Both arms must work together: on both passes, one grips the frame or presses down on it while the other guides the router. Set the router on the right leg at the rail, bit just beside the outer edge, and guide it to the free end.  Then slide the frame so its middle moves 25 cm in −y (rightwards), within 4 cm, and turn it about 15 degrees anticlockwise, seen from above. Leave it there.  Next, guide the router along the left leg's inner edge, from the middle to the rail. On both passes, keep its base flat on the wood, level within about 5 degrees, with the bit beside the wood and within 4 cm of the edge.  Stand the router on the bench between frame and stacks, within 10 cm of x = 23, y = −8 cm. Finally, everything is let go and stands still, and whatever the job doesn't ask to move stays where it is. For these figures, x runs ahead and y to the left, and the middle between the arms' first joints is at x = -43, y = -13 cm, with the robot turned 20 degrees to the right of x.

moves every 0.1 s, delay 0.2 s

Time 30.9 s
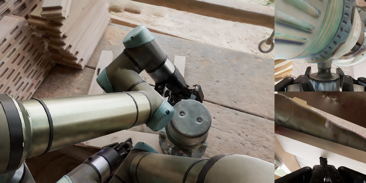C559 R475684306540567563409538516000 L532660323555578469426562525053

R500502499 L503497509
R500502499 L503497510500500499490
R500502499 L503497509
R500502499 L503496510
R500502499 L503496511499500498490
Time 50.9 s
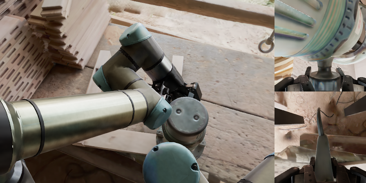C559 R508652267508599509405505530034 L530657322555578469425562523053

R499499502 L502497500
R499499502 L502497500
R499499502 L502498500
hold
hold
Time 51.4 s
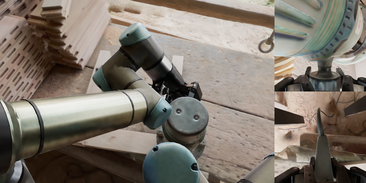C559 R508652267508599509405505530034 L530657323555578469425562523053

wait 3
R499500501 L501500499
R499502500 L501501499
R499506500 L501505499
R499509499 L501509498
R499509499 L501508498500501500490
R499506499501501500490 L500506498
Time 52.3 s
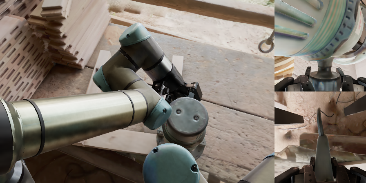C559 R508654267508599509405505530034 L530658323555578470426562524053

R499503500 L500503498
L500502499
hold
hold
hold
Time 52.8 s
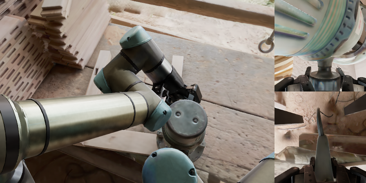C559 R508655267508599510405504530034 L530659322555578469426562524053

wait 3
R500501500 L500503499
R500502500 L500505499
R500502500500500500532 L500505499
R500501500500500500532 L500503499
R500500500500500500532
R500500500500500500523 L500502500
R500500499500500500511 L500502500
hold
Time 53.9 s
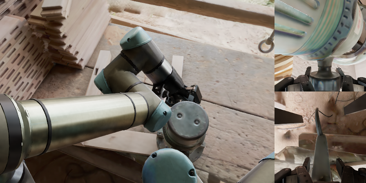C559 R507656267508599510405504530066 L530660322555577469426563524053

hold
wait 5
R499497496
R498493493
R494482483
R491475476
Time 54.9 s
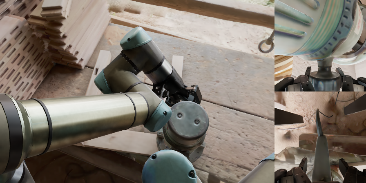C559 R507655265508599510405504530066 L531660322555577469426563524053

R481476478503498497494
R474482485507496494494
R463507512513493488481
R458526533517491484487
R456539552519490482474
